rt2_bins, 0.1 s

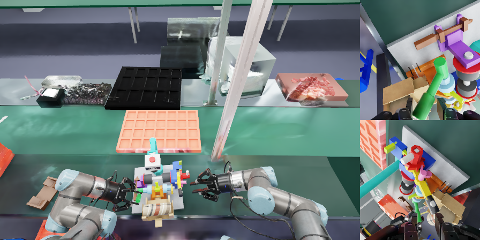R 293 -32 170, 3 88 -48, -70 -33 -64, 30. L 254 216 122, 10 -70 -71, 93 -18 31, 41. Camera -59 10 974, 68 4 -73, 5 -100 0

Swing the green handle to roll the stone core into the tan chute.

0 128 128 128 128 128 128 169 128 128 128 128 128 128 139
